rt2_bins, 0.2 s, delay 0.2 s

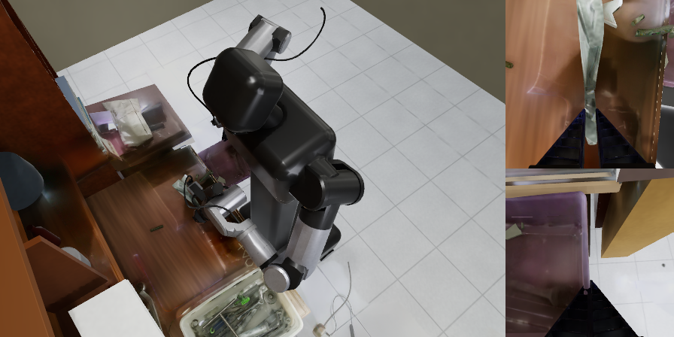R -44 -368 -24, 59 -4 -80, -6 -100 1, 2. L 217 -99 49, 10 -49 -86, -99 -13 -4, 16. Camera 374 418 1239, -30 -40 -86, -80 60 0

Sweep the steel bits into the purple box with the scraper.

0 128 128 128 128 128 128 255 141 135 128 129 128 138 255
